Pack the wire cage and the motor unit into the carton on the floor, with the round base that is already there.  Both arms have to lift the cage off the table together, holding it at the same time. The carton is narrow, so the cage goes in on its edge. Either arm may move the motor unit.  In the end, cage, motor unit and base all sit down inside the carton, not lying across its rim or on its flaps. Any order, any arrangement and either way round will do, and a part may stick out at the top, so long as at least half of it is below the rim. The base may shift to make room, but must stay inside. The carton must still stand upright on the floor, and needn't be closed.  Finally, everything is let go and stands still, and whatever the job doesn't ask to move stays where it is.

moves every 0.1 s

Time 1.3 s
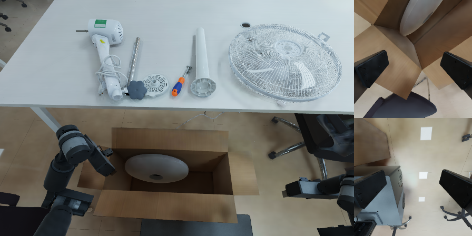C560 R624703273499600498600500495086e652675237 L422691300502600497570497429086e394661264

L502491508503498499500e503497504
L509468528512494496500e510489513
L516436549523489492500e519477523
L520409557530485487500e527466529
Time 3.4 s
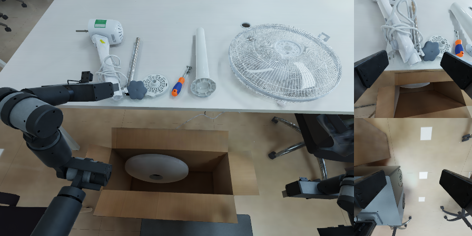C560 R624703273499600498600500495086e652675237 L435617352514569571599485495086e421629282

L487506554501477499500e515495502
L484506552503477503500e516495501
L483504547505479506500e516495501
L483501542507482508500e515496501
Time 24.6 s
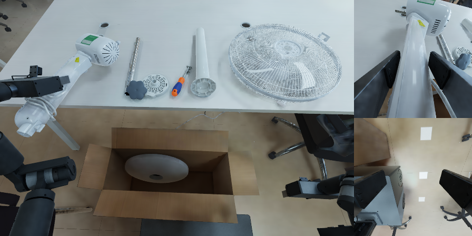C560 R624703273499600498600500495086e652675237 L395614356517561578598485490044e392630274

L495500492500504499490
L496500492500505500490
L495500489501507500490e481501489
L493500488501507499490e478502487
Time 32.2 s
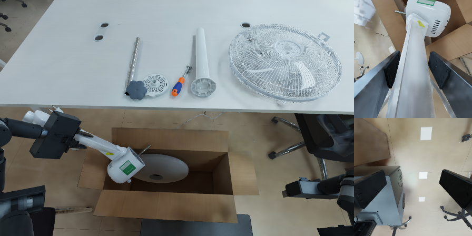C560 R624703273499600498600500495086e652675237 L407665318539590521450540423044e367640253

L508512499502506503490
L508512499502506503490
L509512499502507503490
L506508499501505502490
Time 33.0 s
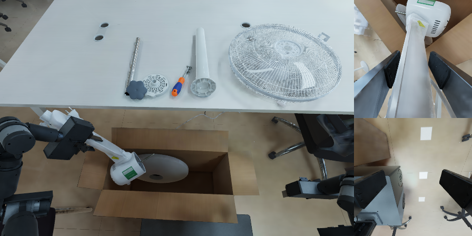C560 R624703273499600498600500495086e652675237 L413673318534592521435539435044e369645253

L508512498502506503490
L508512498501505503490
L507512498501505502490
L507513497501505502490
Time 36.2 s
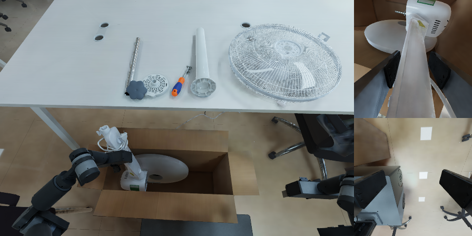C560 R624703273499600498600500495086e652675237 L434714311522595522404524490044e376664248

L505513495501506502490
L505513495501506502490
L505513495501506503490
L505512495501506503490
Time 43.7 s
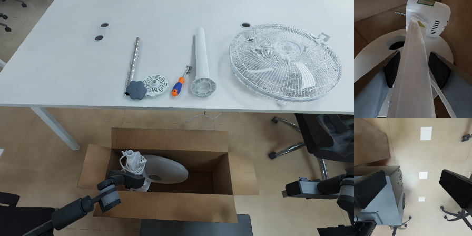C560 R624703273499600498600500495086e652675237 L442750302518594530404509527044e377675234

L500502500
L500502500
L500503500
L500503500
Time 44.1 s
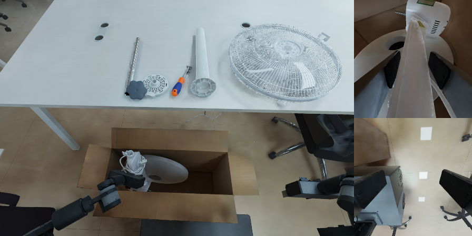C560 R624703273499600498600500495086e652675237 L442750302518594530404509527044e377676234

L500502500
L500502500
L500502500
L500502500
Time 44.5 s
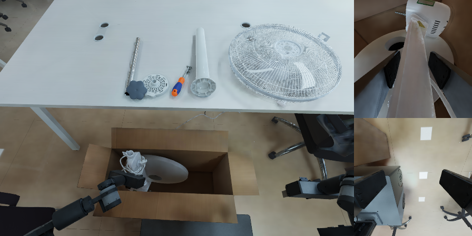C560 R624703273499600498600500495086e652675237 L442751302518594530404509527044e377676234

L500503499
L500503499
L500502500
L500502500
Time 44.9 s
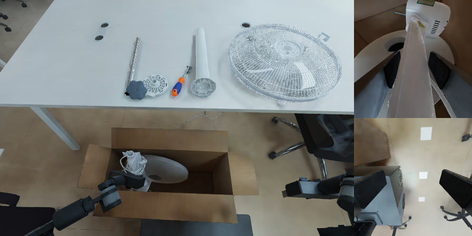C560 R624703273499600498600500495086e652675237 L442752302518594530404509527044e378676233

L500503499
L500503500
L500502500
L500502499
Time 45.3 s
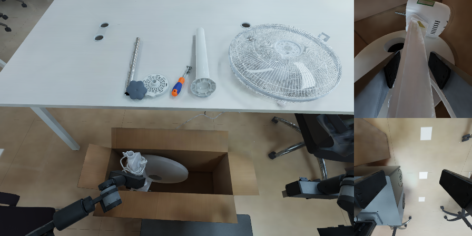C560 R624703273499600498600500495086e652675237 L442753302518594530404509527044e378676233

L500502499
L500502500
L500502500
L500503500
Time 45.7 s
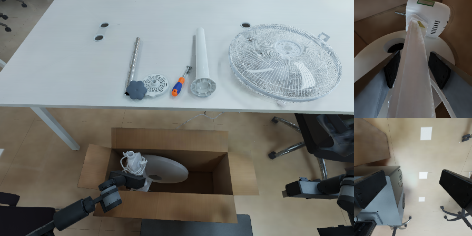C560 R624703273499600498600500495086e652675237 L442754302518594530404509527044e378677233

L500503500
L500502499
L500502499
L500502499
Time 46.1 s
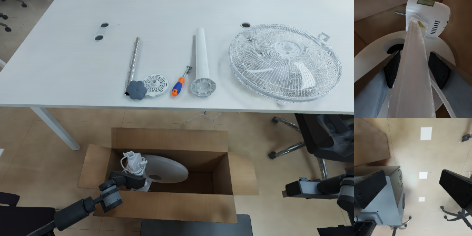C560 R624703273499600498600500495086e652675237 L442754302518594530404509527044e378677233

hold
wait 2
L500500500500500500540
L499500500500500500540
L500500500500499500530
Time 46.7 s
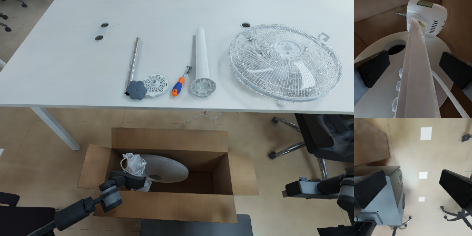C560 R624703273499600498600500495086e652675237 L441755301517594530404509528084e378677233

hold
hold
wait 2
L499498500499500501500
L497496499498499502500
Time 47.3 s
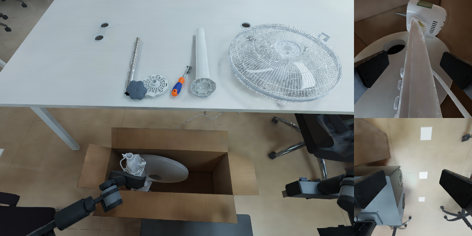C560 R624703273499600498600500495086e652675237 L441754301516594529404508527085e378677234

L496495499498499502500
L496494500498499503500
L496494500499499503500
L497494499499498502500
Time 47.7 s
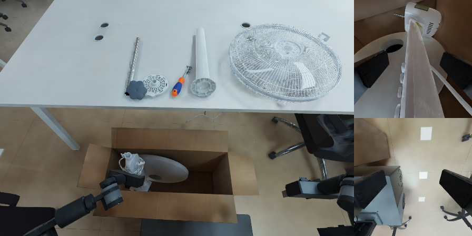C560 R624703273499600498600500495086e652675237 L439751302512595528403505525085e379676236

L497494499498498503500
L496493499498499503500
L497490499498499503500
L497488499497498503500e508502507
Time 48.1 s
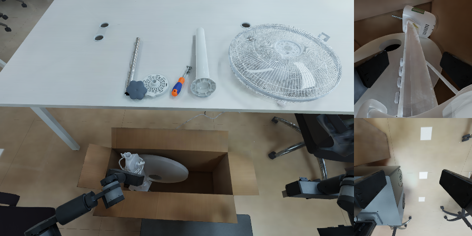C560 R624703273499600498600500495086e652675237 L438747301507596525403501523085e380676239

L497487499497498504500e509503507
L497486499497498504500
L497486500498498503500
L497486499498498503500
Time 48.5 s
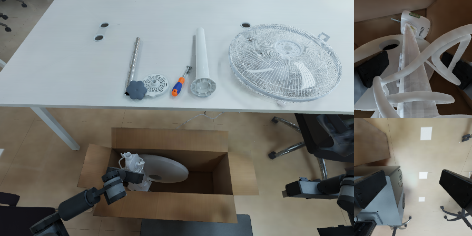C560 R624703273499600498600500495086e652675237 L437742301501598522402497520085e383676242

L498490499498499503500
L498490500498499502500
L498487499498499502500e508501506
L498486499498499502500e509502506
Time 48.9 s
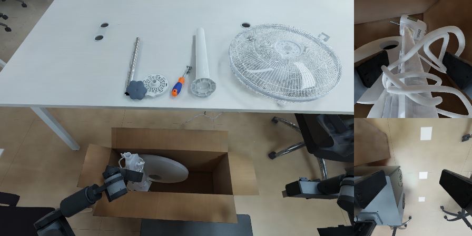C560 R624703273499600498600500495086e652675237 L436737301498598519402494518085e386675246

L498486500498499502500
L497487500498499502500
L498487499498499502500
L499489499498499502500
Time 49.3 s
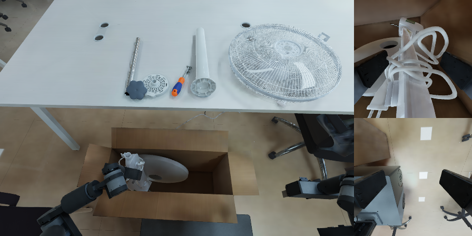C560 R624703273499600498600500495086e652675237 L435731301495599516402492517085e388674249

L499489500
L499487499499499501500
L499487499498499501500
L499486499498499501500
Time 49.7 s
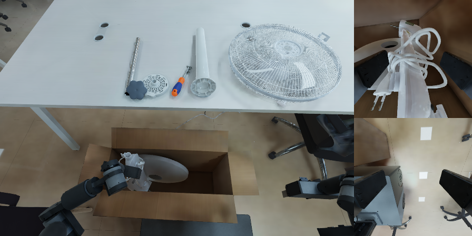C560 R624703273499600498600500495086e652675237 L435726300493599514402490516085e389672252

L499486499
L499486499498499501500
L499490499
L500489500
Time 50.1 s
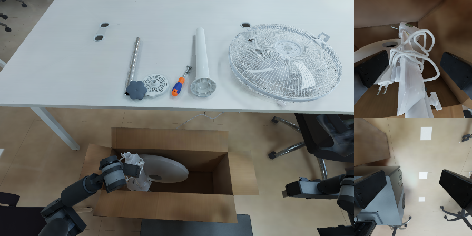C560 R624703273499600498600500495086e652675237 L434720300492599512402490516085e391670255

L500487499499500501500
L500486499
L500486500499499501500
L500486500
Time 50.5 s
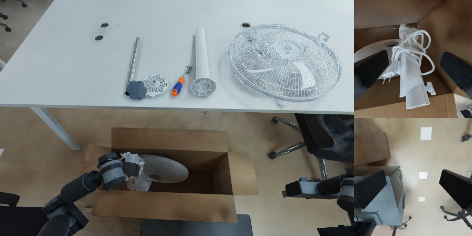C560 R624703273499600498600500495086e652675237 L435714300490599510402489515085e393668258

L501486500
L500490500499500501500
L500489500
L500487500
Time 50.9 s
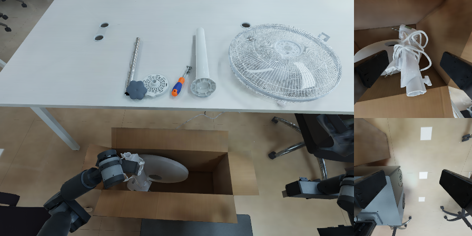C560 R624703273499600498600500495086e652675237 L435709300489599509402488515085e394666261

L500486501
L500486501499499500500
L500486500
L500486500
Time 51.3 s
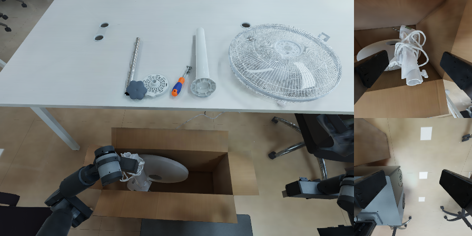C560 R624703273499600498600500495086e652675237 L435703300489599508402488514085e395664264

L500489500
L500495500e496490505
Le496492504
hold
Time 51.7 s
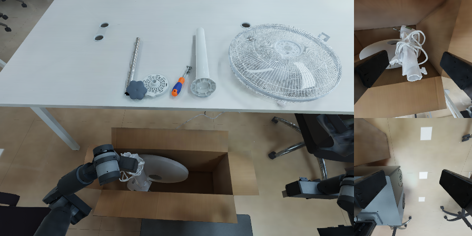C560 R624703273499600498600500495086e652675237 L435701300490599508402489514085e395661265

hold
hold
L500501506501498503500
L500501512502497506500
L502500514503497506500
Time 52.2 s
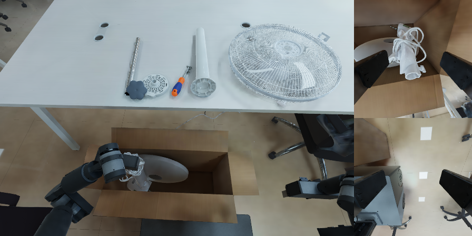C560 R624703273499600498600500495086e652675237 L435702303484598510402483511085e397660267

L502500514503497506500
L501500509502498504500
L501502509502498504500
L500504512503498505500
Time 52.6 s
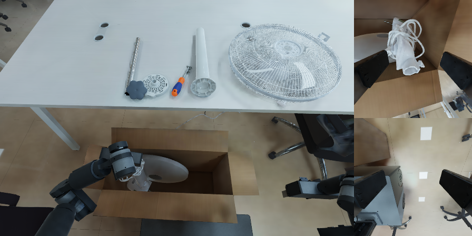C560 R624703273499600498600500495086e652675237 L435702307476596513403475507085e401659270

L501505513503497505500
L501505513503497506500
L501503508502498504500
L499503508503497505500e514507500
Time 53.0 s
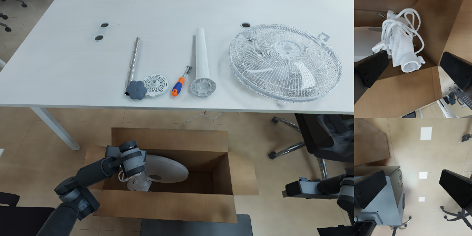C560 R624703273499600498600500495086e652675237 L435704312469594516405468502085e405658271

L498505511504496507500e519509500
L499505512504496508500
L493504508502498505500
L489502505
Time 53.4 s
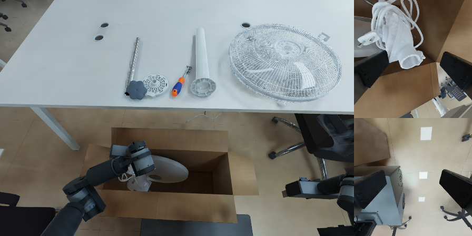C560 R624703273499600498600500495086e652675237 L434706316460590519408460496085e410660271

L487502503e497509493
L487502502e498511492
L487502502
L486502502
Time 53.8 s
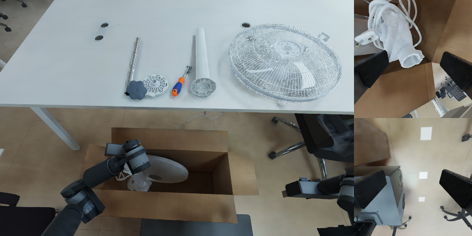C560 R624703273499600498600500495086e652675237 L428707318460590519408460496085e407663269

L491501501
L491502501
L488502502e495505495
L491501501e498506495
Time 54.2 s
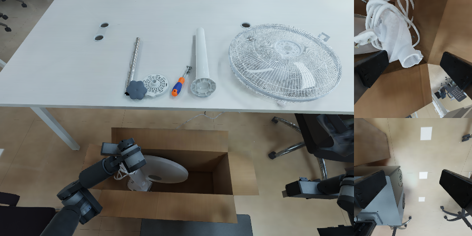C560 R624703273499600498600500495086e652675237 L424707319461590519408461496085e404663268

L492501500
L489501501
L490501501
L497495500
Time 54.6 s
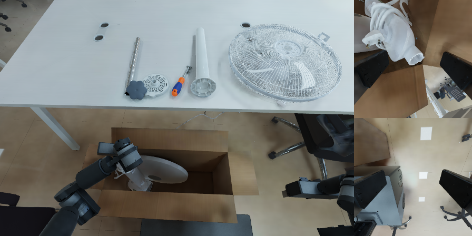C560 R624703273499600498600500495086e652675237 L421707319460590519408460496085e403663267

L501489499
L502486498
L503486498
L503486499
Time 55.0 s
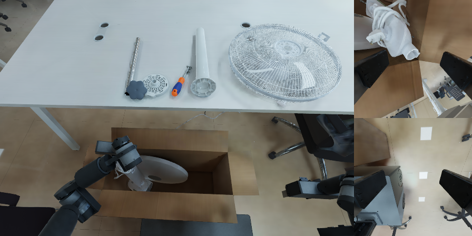C560 R624703273499600498600500495086e652675237 L421702319460590519408460496085e403662268

L503486499
L503486499
L502492499
L501498499
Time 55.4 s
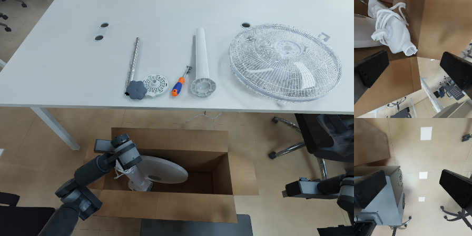C560 R624703273499600498600500495086e652675237 L422697318460590519408460496085e405660270

hold
hold
hold
L506498503502500499500e503499502
L523491510507500495500e508496505
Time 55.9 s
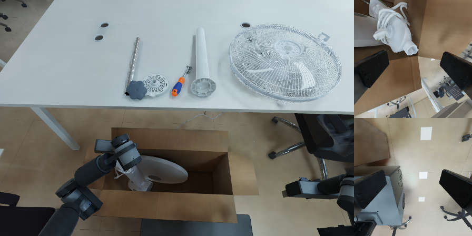C560 R624703273499600498600500495086e652675237 L424697319462590521408462495085e406660270

L545482517512500491500e516492509
L565473522517501487500e523488513
L579463521520502483500e527486514
L587456515520503480500e530483514
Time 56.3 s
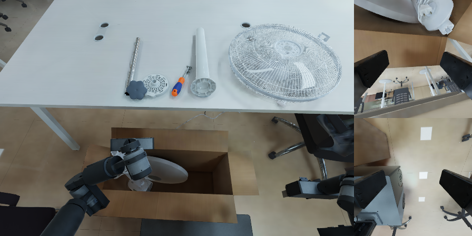C560 R624703273499600498600500495086e652675237 L453684326483588544402486489085e415655275

L592451506519504479500e532480513
L592448497517504478500e533478512
L582451489513505479500e530480509
L570455484510506481500e526482506
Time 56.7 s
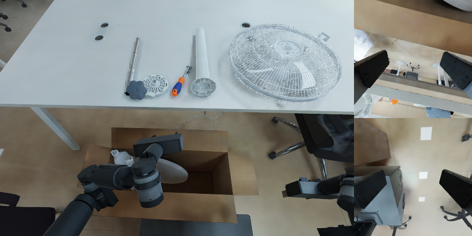C560 R624703273499600498600500495086e652675237 L490663323513577562402521495085e428647279

L551467484507504486500e519486504
L531480488504503492500e512491502
L510493495501502497500e504497501
L502499499
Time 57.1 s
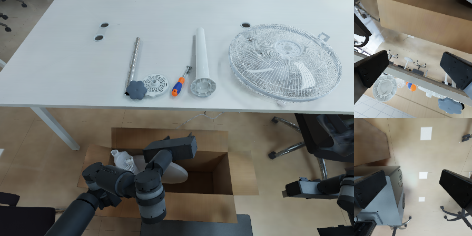C560 R624703273499600498600500495086e652675237 L502656319524572565405532500085e433643280

hold
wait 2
L503499502500499498500e501500500
L512496506500498493500e503502499
L524492512500496486500e506504498
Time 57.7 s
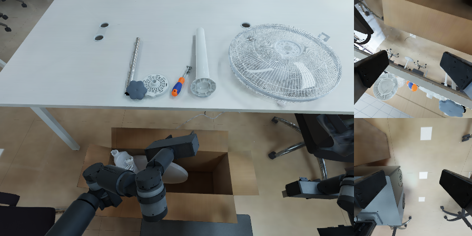C560 R624703273499600498600500495086e652675237 L505655321528570566408539497085e434644279

L535487517500495480500e509506497
L541482521501494476500e511508496
L545478524500493472500e513509495
L545473527500493470500e514509494
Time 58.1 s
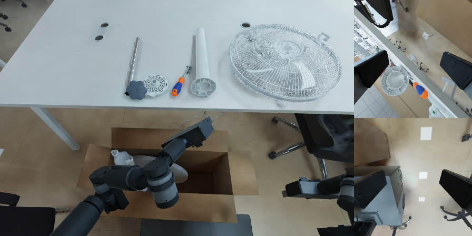C560 R624703273499600498600500495086e652675237 L524646330546556569430571489085e438647278

L544470528500494470500e514509494
L540469528500495470500e514509493
L535468525500496471500e514510493
L530471523500497473500e514509492
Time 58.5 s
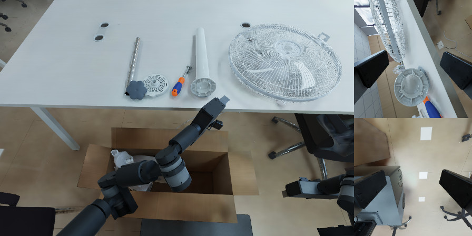C560 R624703273499600498600500495086e652675237 L540633341561533572469594483085e444651275

L526474519500498476500e512508493
L521478514500500480500e511506494
L516483511500501484500e509505495
L511488507500500489500e507504496
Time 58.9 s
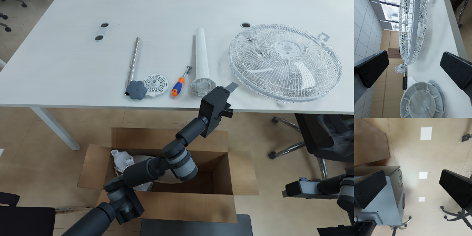C560 R624703273499600498600500495086e652675237 L549624347567516572496598482085e447654272

L507493503500500494500e505502497
L503497501e502501499
hold
hold
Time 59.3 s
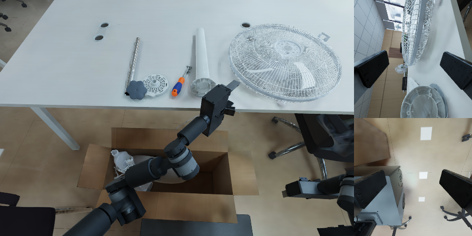C560 R624703273499600498600500495086e652675237 L550623348568514572500598481085e449654271

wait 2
Re501500499
R501501502501503501500e504499497
R502503505502506502500e509499493
R503504507503508503500e513497490
R505505508504510504500e517496487
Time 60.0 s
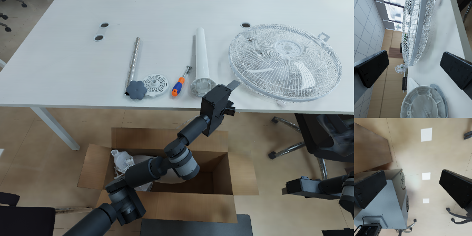C560 R625704275496600502599504486086e656674234 L550623348568514572500598481085e449654271

R508505510505511504500e520494484
R510504513506513504500e523492482
R512503516507515505500e525489479
R514501518508516505500e526487477
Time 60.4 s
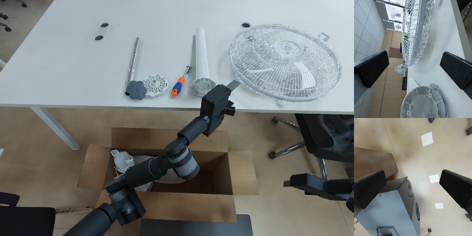C560 R629706281491599514593514466086e666670225 L550623348568514572500598481085e449654271

R518499518509517505500e527484474
R521496520510517505500e528480472
R524492522510517505500e527476472
R525489521511516506500e525474471
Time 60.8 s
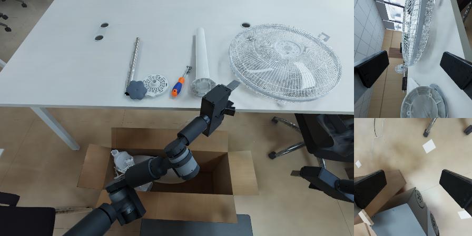C560 R638703290489594532580528447086e677661213 L550623348568514572500598481085e449654271

R526485521512515506500e524471469
R526481521512514505500e521467472
R526477521513513504500e519464472
R524473520513511505500e516462474
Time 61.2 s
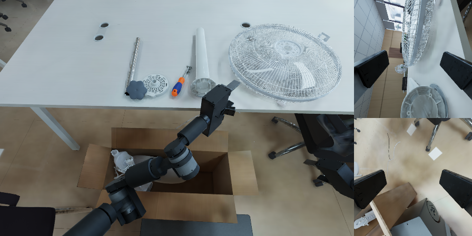C560 R649694299490585552565545439086e685647201 L550623348568514572500598481085e449654271

R522470518513510505500e513460475
R519467517513509504500e510458477
R515466515512506504500e507458480
R511465513511504504500e504459482
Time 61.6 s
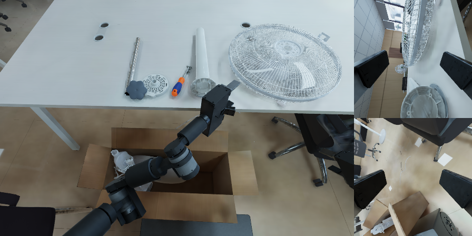C560 R657679306492572569555561443086e688630191 L550623348568514572500598481085e449654271

R507465511510503504500e501459484
R503466509510501504500e499461486
R500467508509500504500e497463488
R499467507508500504500e497467491
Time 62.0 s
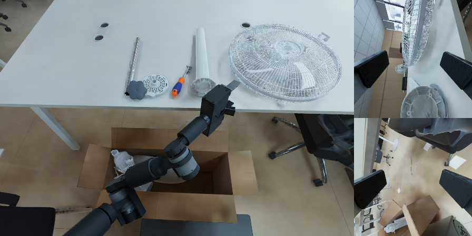C560 R657665310489561578550572452086e688614186 L550623348568514572500598481085e449654271

R493476504506499504500e495468494
R493477504506499503500e494473495
R493481502504498502500e494477497
R494485501503498502500e495482498
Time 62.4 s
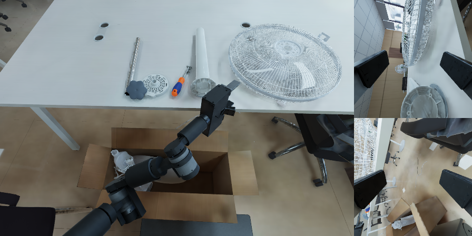C560 R654656312484554583548577458086e686603184 L550623348568514572500598481085e449654271

R495489501e496487499
R497495501e498493500
Re499498500
hold
